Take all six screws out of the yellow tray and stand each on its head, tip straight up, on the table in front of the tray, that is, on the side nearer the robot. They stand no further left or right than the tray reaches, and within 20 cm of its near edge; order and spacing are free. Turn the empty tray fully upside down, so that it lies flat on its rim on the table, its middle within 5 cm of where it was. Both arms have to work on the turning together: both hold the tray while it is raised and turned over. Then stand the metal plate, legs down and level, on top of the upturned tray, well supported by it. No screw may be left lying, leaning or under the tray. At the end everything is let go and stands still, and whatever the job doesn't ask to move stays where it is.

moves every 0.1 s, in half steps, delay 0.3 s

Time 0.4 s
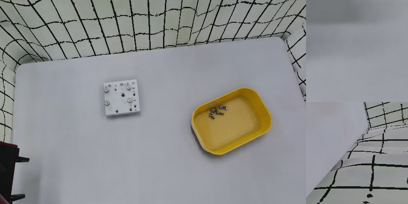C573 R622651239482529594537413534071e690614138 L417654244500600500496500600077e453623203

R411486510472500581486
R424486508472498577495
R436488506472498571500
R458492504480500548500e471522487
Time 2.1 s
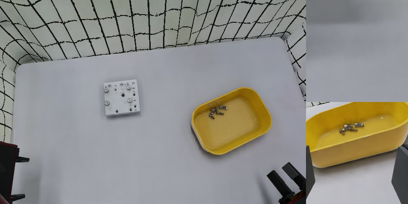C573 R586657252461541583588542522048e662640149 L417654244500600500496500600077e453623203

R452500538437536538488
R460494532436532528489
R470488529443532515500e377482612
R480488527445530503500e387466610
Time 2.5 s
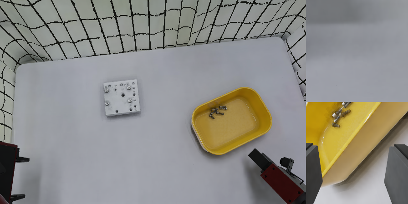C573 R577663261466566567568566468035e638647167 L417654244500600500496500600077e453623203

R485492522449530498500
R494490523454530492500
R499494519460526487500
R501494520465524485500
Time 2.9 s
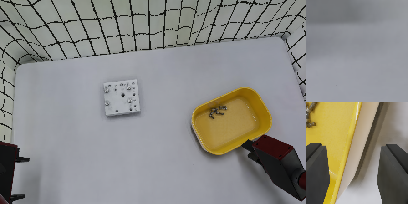C573 R573664265477589540552546428032e617641189 L417654244500600500496500600077e453623203

R503496514476516489500
R501494509488510493500
R501498503495506496500
hold
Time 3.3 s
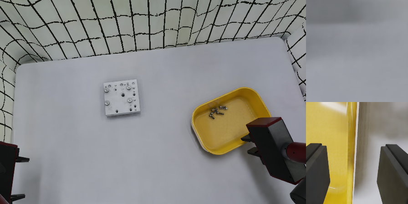C573 R574664267490598519542522412032e608632204 L417654244500600500496500600077e453623203

hold
hold
R499508502
R499516504
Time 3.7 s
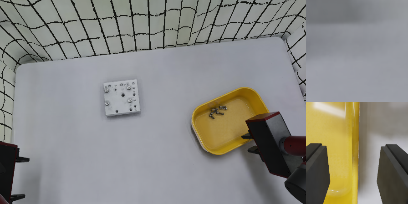C573 R574663268493598516540518410032e606629207 L417654244500600500496500600077e453623203

R499532504500500500485
R499544504500498500485
R501536503498498499494
R501524503
R500512500
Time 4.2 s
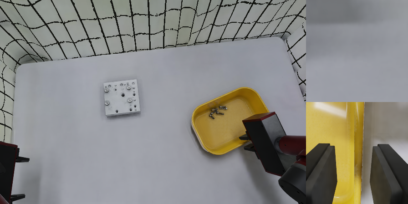C573 R574669269492598517540518410019e607630206 L417654244500600500496500600077e453623203

R501504498
R500500500500500500483
R500500500500500500483
R502500501500500500495
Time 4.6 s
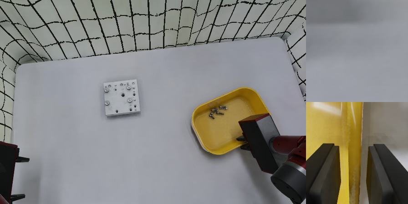C573 R574672269493598516540517410017e607631205 L417654244500600500496500600077e453623203

R500500500500500500495
R500500500500500500495
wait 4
R499496497502502501495
R500492496502504501495
R498494489502508501495
R497496484502510501495
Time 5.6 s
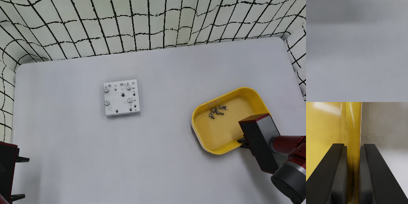C573 R574672269493598516540518410006e607631205 L417654244500600500496500600077e453623203

R496498477500512500495
R495500475500516500495
R493500472500518500495
R493500467499518502495
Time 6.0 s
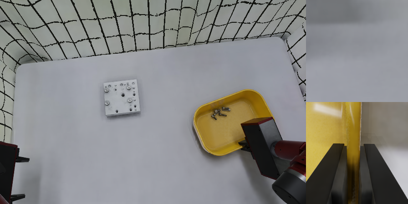C573 R574671266494598518532519407006e606633201 L417654244500600500496500600077e453623203

R493500467499520502495e498512478
R493502467500522500495e499510478
R495502468501520498495
R493500467500520500495
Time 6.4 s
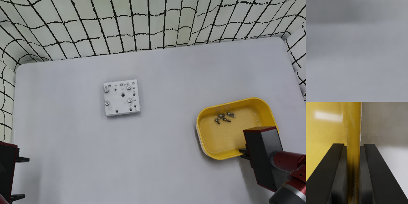C573 R573671260496598518518518403006e604635197 L417654244500600500496500600077e453623203

R492500469499520502495
R493500472500520500495
R495500475500518500495
R494500476500516500495e504506489
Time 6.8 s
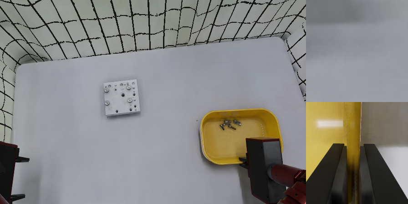C573 R572671253500598519502519402006e602636192 L417654244500600500496500600077e453623203

R494502481500514500495e510506497
R499502487500510500495
R498504489500508500495
R498504493
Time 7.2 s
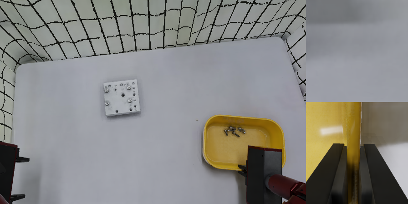C573 R571671249502598518490518402005e601637189 L417654244500600500496500600077e453623203

R499502497
Re508500507
R500500500499500502515e508500507
R502500501500500500515
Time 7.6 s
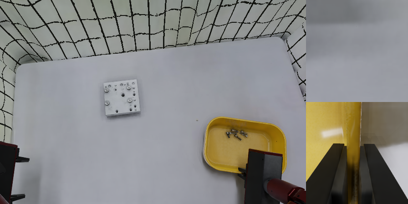C573 R571672247503598518486518403005e602637188 L417654244500600500496500600077e453623203

R500500500500500500507
hold
hold
hold
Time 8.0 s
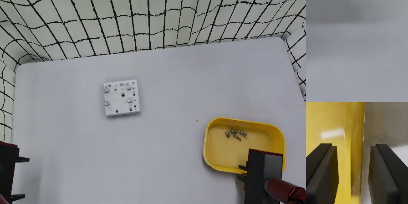C573 R571672247503598518486518403020e602638188 L417654244500600500496500600077e453623203

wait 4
R499492497
R499482497
R502462505
R504446512497502501500
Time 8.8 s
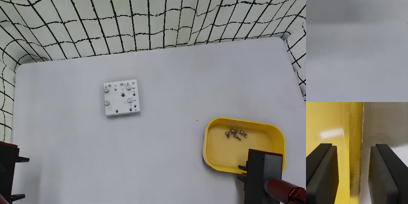C573 R571671246502598518486518403020e602637189 L417654244500600500496500600077e453623203

R513442545499508504513
R522442574498514506513e510460583
R523460587495534509514e513452586
R522478596492552510510
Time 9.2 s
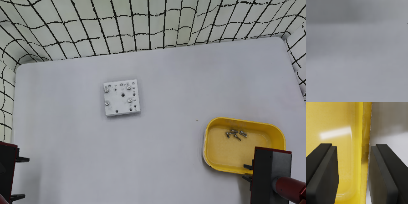C573 R572662250502599516483516403029e601633196 L417654244500600500496500600077e453623203

R506500577490568511516
R496514558488580508513
R487520540485580505500
R484520530487576501500
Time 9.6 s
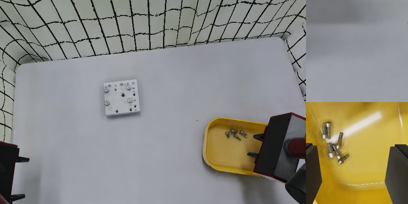C573 R576657266500599511453509412047e601625209 L417654244500600500496500600077e453623203

R489514519491552501500
R492506510496530500500
R496502505498514499500
Re510498508
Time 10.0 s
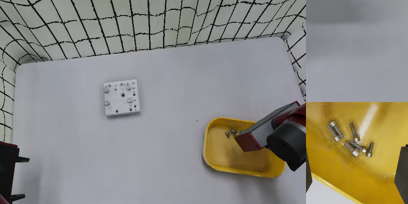C573 R573662275500600501411501454056e598616216 L417654244500600500496500600077e453623203

Re511500504
R504502501
hold
hold
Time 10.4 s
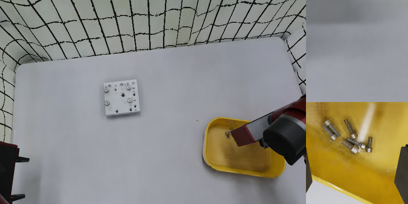C573 R572662275500600500408500460056e598614218 L417654244500600500496500600077e453623203

hold
hold
hold
R496512494500506500478
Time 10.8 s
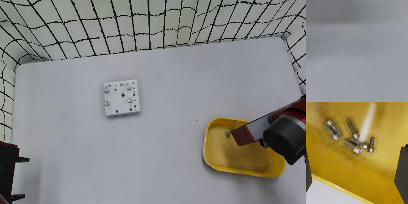C573 R572662275500600500408500460056e598614218 L417654244500600500496500600077e453623203

R491526490500512500478
R483548483499520502477
R478564479499526502483
R480564478498524499485
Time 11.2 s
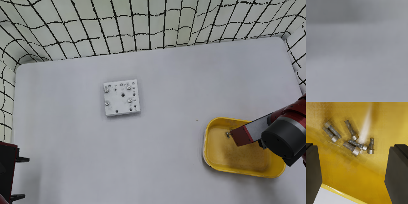C573 R572664275500600500407500463039e598615217 L417654244500600500496500600077e453623203

R484558481498520499490
R490540488500510500500e509512493
R496524492e515506501
R502514505
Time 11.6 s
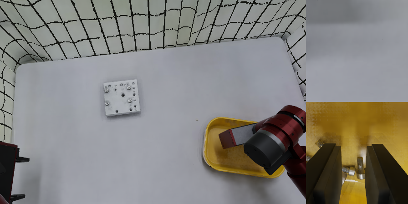C573 R568676271500600501402500480014e597619212 L417654244500600500496500600077e453623203

R498510510
R496504511
R494500511
R495500507
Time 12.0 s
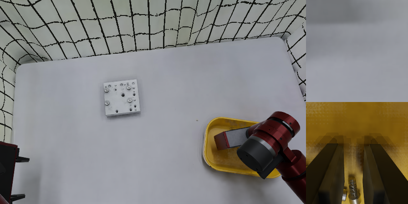C573 R567681271500600501402500482012e598620212 L417654244500600500496500600077e453623203

hold
R500502500
R500504500
Re510496508
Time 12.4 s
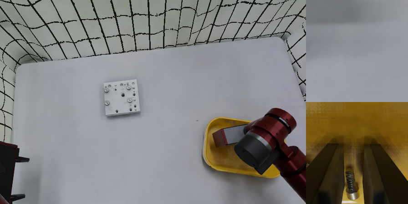C573 R566682272500600501402500482012e598618213 L417654244500600500496500600077e453623203

R500502500e512496509
R503502503
R500504500
hold
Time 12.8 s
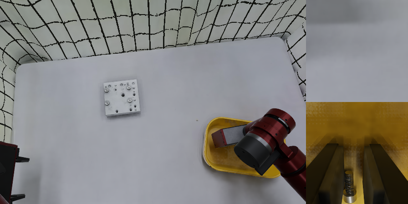C573 R566682272499600500402500482012e599618214 L417654244500600500496500600077e453623203

hold
hold
hold
hold
R500502500
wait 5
R500502500
hold
hold
hold
hold
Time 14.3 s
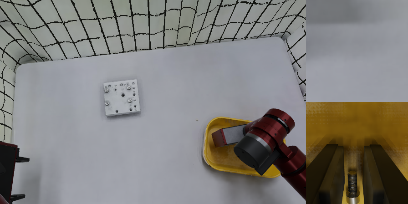C573 R566683273500600501402500482012e599618214 L417654244500600500496500600077e453623203

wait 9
R501502498498500499488
R501500498498500499488
R500500500
R500500500
hold
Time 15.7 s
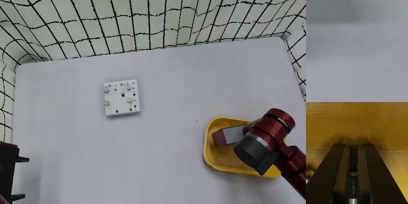C573 R566683272500600500402500482004e599618214 L417654244500600500496500600077e453623203

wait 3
R500494500
R500486500
R497474501507494505496
R497468503512488507496
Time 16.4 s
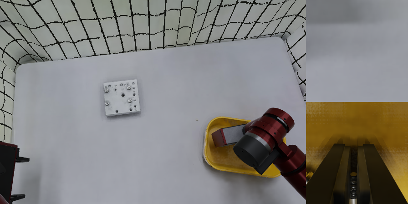C573 R566682272500600500402500482004e599618214 L417654244500600500496500600077e453623203

R497476503517478511496
R494478504523470513496
R494480500529468513496
R494480500533466514496e546554457
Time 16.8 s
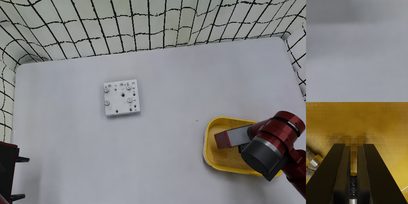C573 R565676273495600508404497472004e602623211 L417654244500600500496500600077e453623203

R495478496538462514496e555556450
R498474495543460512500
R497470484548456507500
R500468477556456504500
